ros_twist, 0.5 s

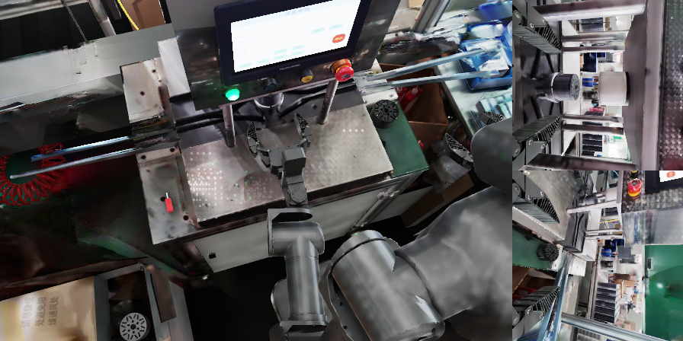R 263 -232 584, 95 14 -26, 15 -99 1, 105. L 492 145 510, 98 -20 -3, -20 -98 0, 105. Camera 28 394 1423, 35 -15 -93, -40 -92 0

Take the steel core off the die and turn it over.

right_twist: {linear: {x: 0.000, y: 0.000, z: 0.000}, angular: {x: 0.00, y: 0.00, z: 0.00}}
right_gripper: {position: 0.105}
left_twist: {linear: {x: 0.034, y: -0.012, z: -0.011}, angular: {x: -0.01, y: -0.04, z: -0.01}}
left_gripper: {position: 0.105}
